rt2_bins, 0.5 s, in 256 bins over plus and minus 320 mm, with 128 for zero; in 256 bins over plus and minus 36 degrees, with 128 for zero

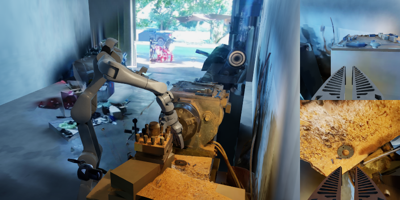R 512 -413 83, 30 14 -95, -58 81 -6, 38. L 362 254 267, 94 -2 -33, -2 -100 -1, 20. Base. Camera 455 -1864 905, -8 94 -34, 100 9 0

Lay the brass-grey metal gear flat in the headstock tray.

0 127 129 116 129 126 127 174 128 128 128 128 128 128 213 128 128 128
